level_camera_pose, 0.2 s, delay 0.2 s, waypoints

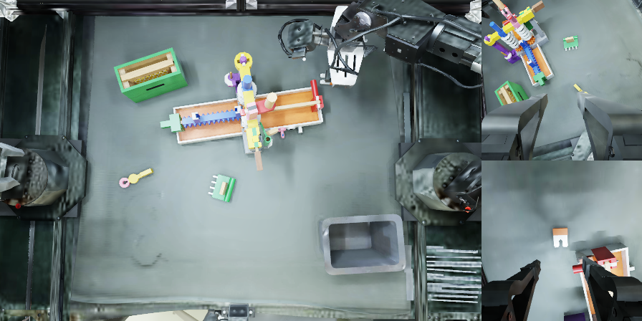R 202 631 254, 1 100 1, -9 1 -100, 51. L -315 397 21, 68 73 -1, -30 27 -92, 32. Camera 717, 0 100 7, 100 0 0
R550658314501600501491501400051 L421599255568573499470527408032

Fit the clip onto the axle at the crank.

R554663314503600500494500400052 L421599255568573500470527408032
